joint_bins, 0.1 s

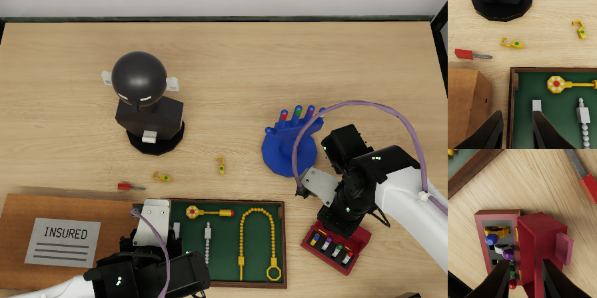R joints 19 82 52 -62 -5 -33, 200 -223 79, -6 6 -100, 79 -61 -8, 26. L joints -72 72 40 -40 -41 -64, 179 112 111, 71 -2 -70, -4 -100 -1, 25. Camera 6 -1 871, 40 -1 -92, -1 -100 1

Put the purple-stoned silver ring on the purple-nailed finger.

127 127 126 127 126 126 71 128 128 128 128 128 128 68
